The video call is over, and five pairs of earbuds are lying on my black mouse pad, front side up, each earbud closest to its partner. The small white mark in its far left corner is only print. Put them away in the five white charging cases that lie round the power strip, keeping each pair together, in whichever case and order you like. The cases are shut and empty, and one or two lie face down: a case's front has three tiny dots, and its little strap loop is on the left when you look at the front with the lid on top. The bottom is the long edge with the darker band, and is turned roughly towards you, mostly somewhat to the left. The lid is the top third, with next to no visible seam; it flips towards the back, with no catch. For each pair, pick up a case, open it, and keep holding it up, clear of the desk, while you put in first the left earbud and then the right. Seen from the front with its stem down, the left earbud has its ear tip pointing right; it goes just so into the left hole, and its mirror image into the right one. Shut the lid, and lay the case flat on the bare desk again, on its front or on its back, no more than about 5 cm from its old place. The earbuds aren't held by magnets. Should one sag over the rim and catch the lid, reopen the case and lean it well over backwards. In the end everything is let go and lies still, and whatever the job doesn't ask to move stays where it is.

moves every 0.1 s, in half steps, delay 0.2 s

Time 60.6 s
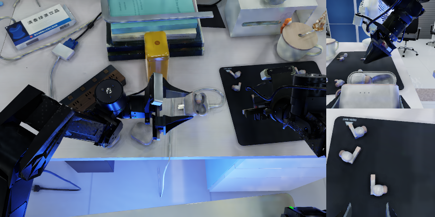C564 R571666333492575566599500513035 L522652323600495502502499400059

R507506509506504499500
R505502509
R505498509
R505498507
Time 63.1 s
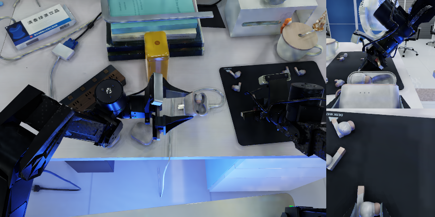C564 R572676338487572569598500518023 L522652323600495502502499400059

R500502498500500500494
R500502498500500500504
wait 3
R497482506498498500500
R495462511496496498500
R482438518495486493500
R472428519491478489500
R459432507486468482500
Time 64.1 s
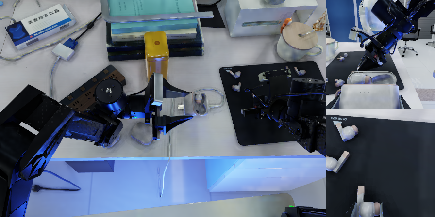C564 R571670340486574566598499521023 L522652323600495502502499400059

R450440498482460480500
R443446487479454475500
R440452481477448473500
R435458468475442471500
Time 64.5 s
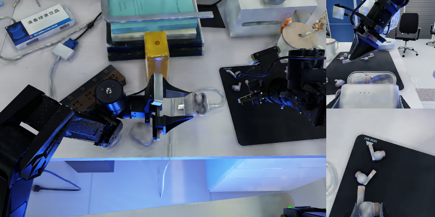C564 R561657341480581554589492545023 L522652323600495502502499400059

R434460462476436469500
R433462452476432469500
R436466446476428469500
R439472440475426471500
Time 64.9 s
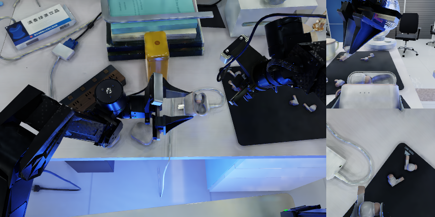C564 R547648335478592533562487578023 L522652323600495502502499400059

R443478439475424473500
R451488442479432475500
R456498446482440480500
R470510464488458486500
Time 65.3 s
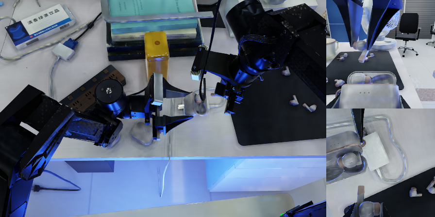C564 R535643325484598509518494598023 L522652323600495502502499400059

R478518479491474491500
R491510493497488496500
R496502498
hold
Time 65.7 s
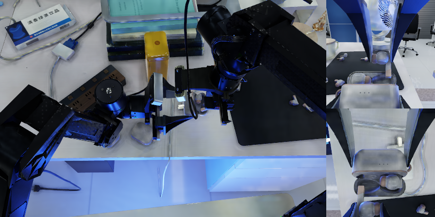C564 R530646319490599499497501600023 L522652323600495502502499400059

hold
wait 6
R505486507502502502500
R510476513501502504500
R508482531
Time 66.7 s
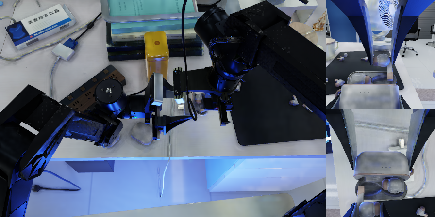C564 R530645320490599500497500600023 L522652323600495502502499400059

R503494543
R497508538
R495510526
R493508511
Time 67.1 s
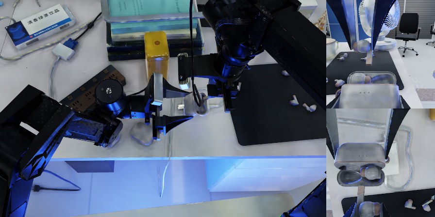C564 R532643327489599501498498600023 L522652323600495502502499400059

R490510503
R488512499
R484514498
R488512499
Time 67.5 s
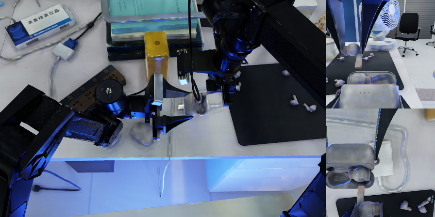C564 R532644329489599501497499600023 L522652323600495502502499400059

R492508499
R501498492
R506490485
R505492462
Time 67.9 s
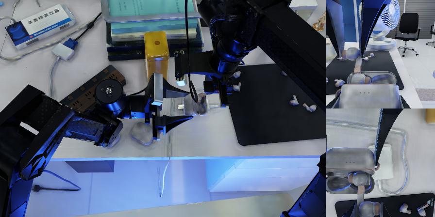C564 R531644329489599501497499600023 L522652323600495502502499400059

R501498446
R489508456
R481516477
R485514494
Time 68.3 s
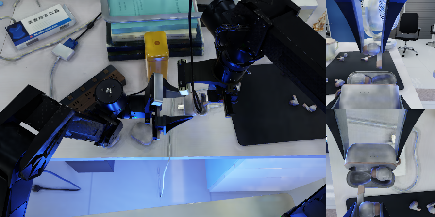C564 R532643321489599500496500600023 L522652323600495502502499400059

R492506499
hold
hold
hold
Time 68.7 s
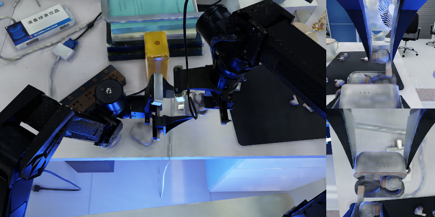C564 R530645320488599500496499600023 L522652323600495502502499400059

hold
hold
R505494505
R513488508498502502500
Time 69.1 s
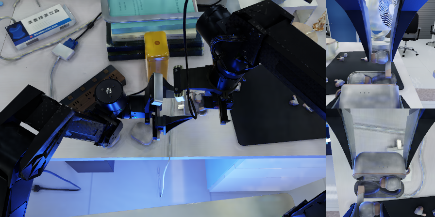C564 R530645320488599500497499600023 L522652323600495502502499400059

R513488526
R509496541
R501506538
R501508528
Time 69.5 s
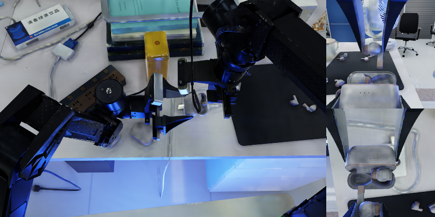C564 R532643325487599501499499600023 L522652323600495502502499400059

R496506514
R495508505
R492508501
R490506503
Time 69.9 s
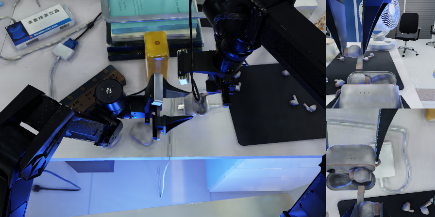C564 R532644328488599500499500600023 L522652323600495502502499400059

R492506503
R492506503
R492504503
R492504503
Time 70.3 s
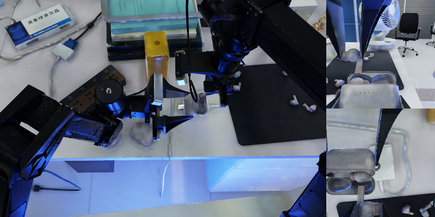C564 R531645329488599500498500600023 L522652323600495502502499400059

R494504503
R496502501
hold
hold
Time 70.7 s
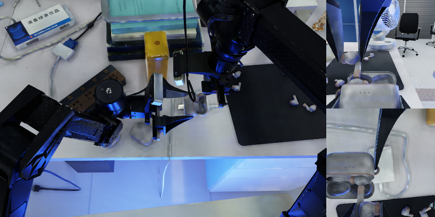C564 R530645329488599500498500600023 L522652323600495502502499400059

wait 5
R504496497
R511492495
R510492483
R509492473
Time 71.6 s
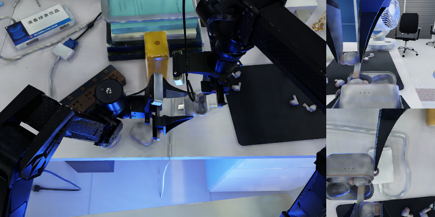C564 R530645329488599499498501600023 L522652323600495502502499400059

R504496464
R501500460
R496504469
R492506481
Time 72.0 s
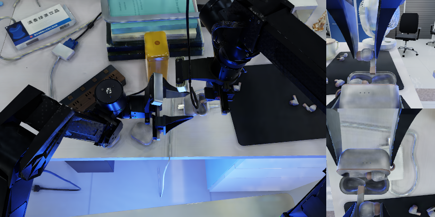C564 R531645322488599498498501600023 L522652323600495502502499400059

R495506493
hold
hold
R504498500
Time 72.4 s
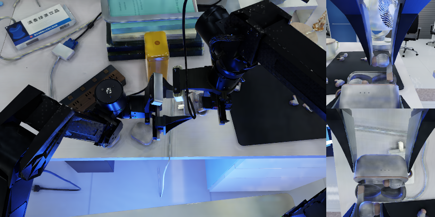C564 R529646320487599498498501600023 L522652323600495502502499400059

hold
hold
hold
hold
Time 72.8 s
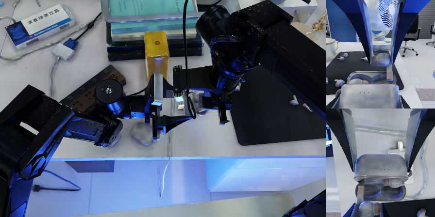C564 R530646320487599499498501600023 L522652323600495502502499400059

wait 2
R498502500
R496504500
R492508501
R490510501
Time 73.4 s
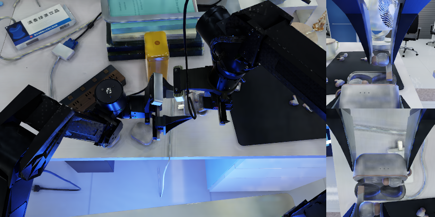C564 R530646320488599500498500600023 L522652323600495502502499400059

R490510501
R492512499
R495512493
R499510488
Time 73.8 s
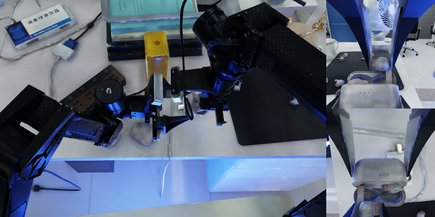C564 R528647320487599500498500600023 L522652323600495502502499400059

R497508492
R494506497
R492508499
R492508499
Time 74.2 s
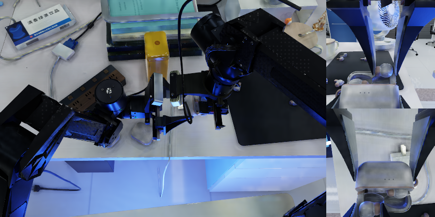C564 R528649318488599500498500600023 L522652323600495502502499400059

R492506503
R491508507
R493506507
R496502503
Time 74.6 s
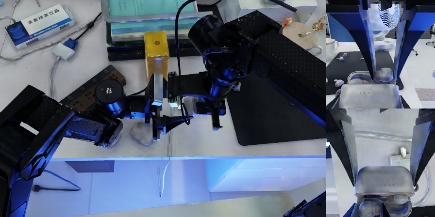C564 R527650319488599500498500600023 L522652323600495502502499400059

hold
hold
hold
hold
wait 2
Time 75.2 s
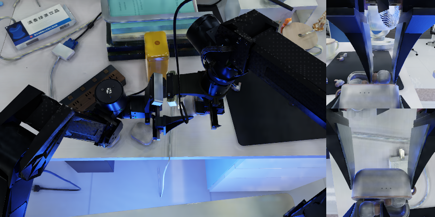C564 R526650319488599500498500600023 L522652323600495502502499400059

hold
hold
R500502498500500500514
R500500498500498500505
hold
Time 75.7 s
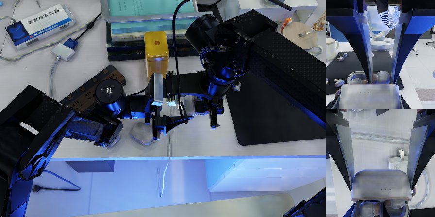C564 R526650319488599500498500600028 L522652323600495502502499400059

hold
R510490499
R518480498
R536486515500500518494
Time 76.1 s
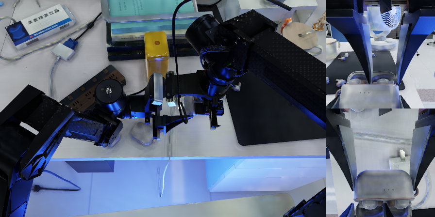C564 R526650319488599499498500600029 L522652323600495503503499400059

R549500530499500538494
R539524523499498542500
R517536508501494538500
R488532501503494525500
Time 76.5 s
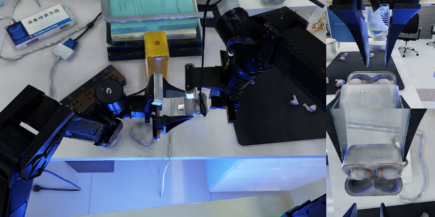C564 R536651323472596498501502600024 L522652323600495502502499400059

R473524505504496513500
R473502505503496506500
R482488502
R486474498
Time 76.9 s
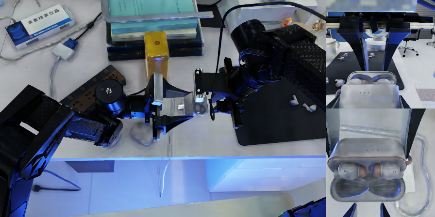C564 R533656322463593499498500600024 L522652323600495502502499400059

R484468498
R476468497499500506500
R468470496499500506500
R470478494
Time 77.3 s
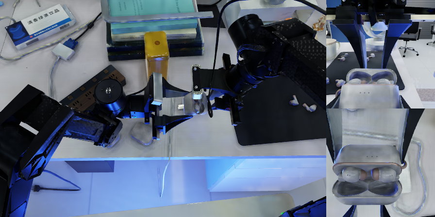C564 R532651323464593499498500600024 L522652323600495502502499400059

R470482496
R476490497
R480494498
R482496496
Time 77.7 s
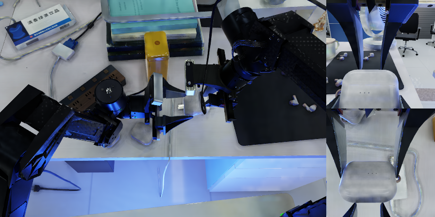C564 R528648323464593500498500600024 L522653323600495502502498400059

R484496496499498506500
R492486497498498502500
R500474498499498496500
R502480496
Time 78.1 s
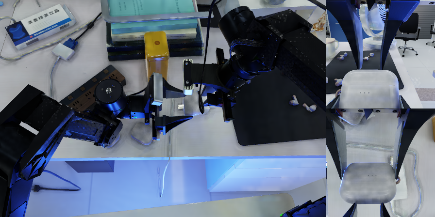C564 R528647323465594500498500600024 L522653323600495502502499400059

R504494497 L498500504
L498500504
hold
hold
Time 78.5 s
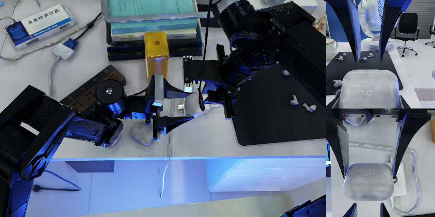C564 R528645322466594499498500600024 L522652322600495501501499400059

R518482488499500492500 L479488509498494502490
R535464476496500483500 L457476519496490503490
R518458452498500469500 L429466550493476509490
R492462431499500460500 L415468570490466513490
R477482441500502468500 L403480583488460515490
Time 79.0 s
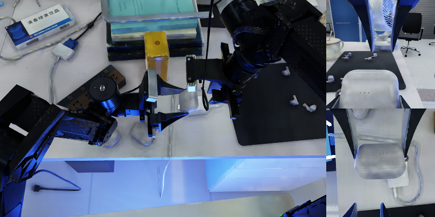C564 R531639319476597498498501600024 L515648327600497509509497400059

R480500465501506478500 L401490581486458516490
R491506489501506488500 L396498574484458518490
R497504496501504494500 L393500569483460520490
L388508561483460522490
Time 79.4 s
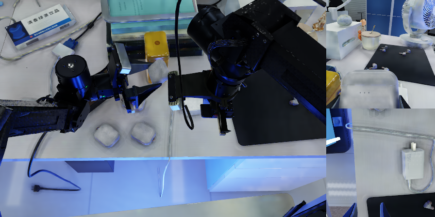C564 R527637310492600498497501600024 L496643343593508536537492407059

L384512556483460522490
L382516546483462522490
L376520539483462522490
L376524527481464522490
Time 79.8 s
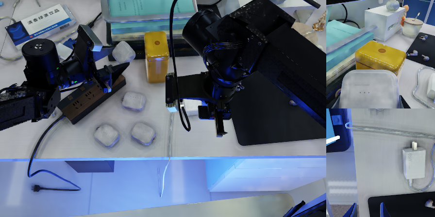C564 R527638310493600499498501600024 L473645355577525558562490422059

L375526519479466522490
L376530509479468524490
L375534501477468523490
L378540493477470521490
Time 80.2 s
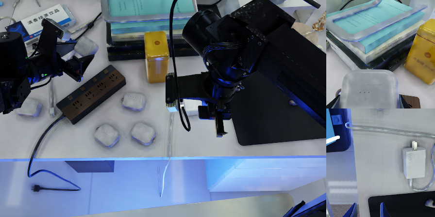C564 R527638310493600499498501600024 L448650360556543571580492441059

L381544487477472521490
L388558480475476519490
L394568475476478517490
L419580474478484513490
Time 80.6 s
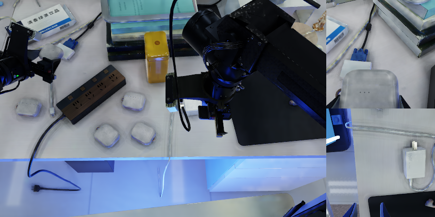C564 R527638310493600499498501600024 L424657359534559573592497460059

L443582475483488510490
L474568481489496505490
L491550489
L498524498
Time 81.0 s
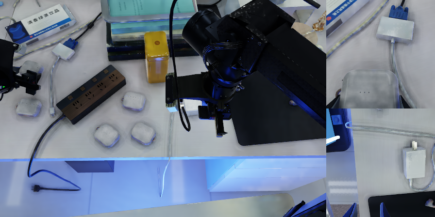C564 R527638310493600499498501600024 L411672354523570568595499470059

L502514498
L504506499
L504504499
L504504497500502498514
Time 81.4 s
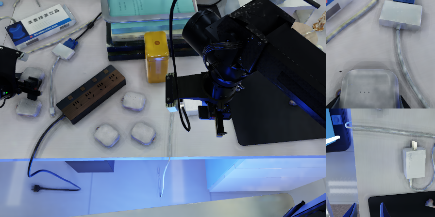C564 R527638310493600499498501600024 L411675354522569569595500470059

L504504497500502498513
L504504499500502498511
L504504499
L502504498
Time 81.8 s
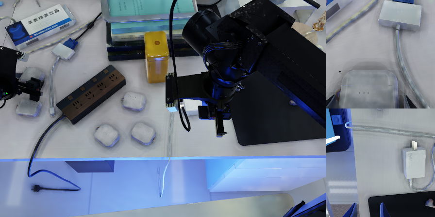C564 R527638310493600499498501600024 L411675354523569569595500469071

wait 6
L502486496
L503472492
L520452482498502500500
L533442476498506500500
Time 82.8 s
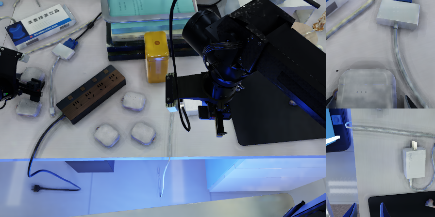C564 R527638310493600499498501600024 L412674354523569568595499469071

L559440461498510500500
L577444447498510500500
L595452433496512501500
L598460423496514501500
